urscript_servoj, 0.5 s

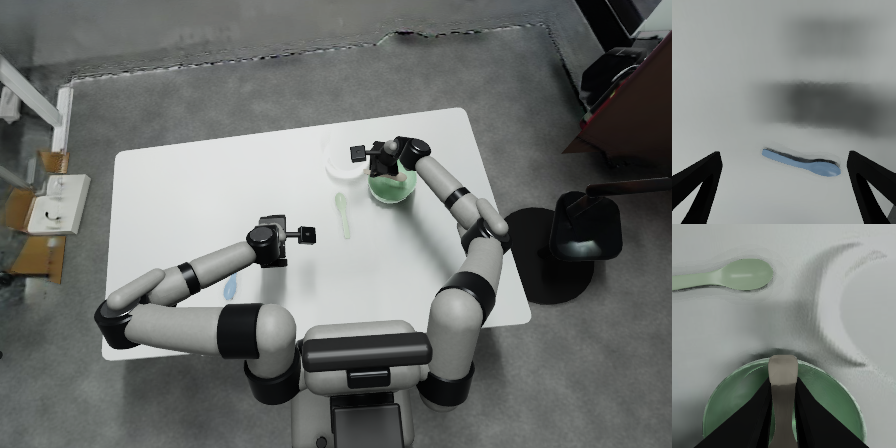R joints -47 27 -47 -74 -9 23 -71, 545 -106 107, -1 35 -94, 100 1 -1, 16. L joints -55 73 -75 -141 -7 58 -56, 314 184 160, 4 2 -100, -100 0 -4, 89. Camera -36 42 1232, 35 -2 -94, -7 -100 -1
servoj([-0.8221, 0.4790, -0.8168, -1.2985, -0.1495, 0.3931, -1.2411]) # right
rq_move(211) # right
servoj([-0.9568, 1.2820, -1.3039, -2.4687, -0.1290, 1.0205, -0.9856]) # left
rq_move(3) # left

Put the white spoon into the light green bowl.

servoj([-0.7685, 0.4268, -0.8007, -1.2156, -0.1996, 0.3387, -1.1986]) # right
rq_move(255) # right
